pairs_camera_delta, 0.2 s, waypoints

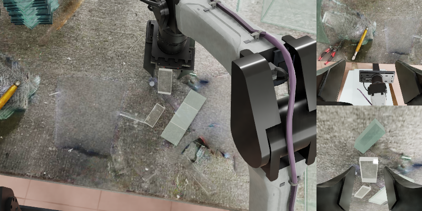R 17 -75 762, -7 20 98, 99 9 5, 50. L -269 -140 468, -3 -6 100, 99 13 3, 87. Camera 699, 8 -37 -93

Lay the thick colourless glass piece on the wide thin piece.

R: position x=+0 y=+4 z=+4 rotation rx=-0.6 ry=+0.3 rz=+0.0 grip=+1 | L: position x=+0 y=+0 z=+0
